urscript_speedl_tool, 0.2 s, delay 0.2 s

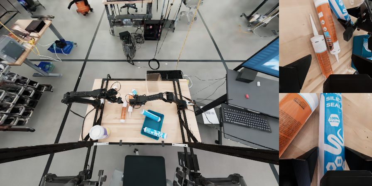R -17 1002 384, -10 85 51, 85 -20 49, 47. L -208 897 313, 57 82 -5, 78 -56 -29, 79. Camera 1031, -1 91 42, 100 1 0

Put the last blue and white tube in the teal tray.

speedl(in_tool([0.016, 0.037, -0.175, 0.04, 0.02, -0.30]), a=5) # right
rq_move(249) # right
speedl(in_tool([0.000, 0.000, 0.000, 0.00, 0.00, 0.00]), a=5) # left
rq_move(1) # left
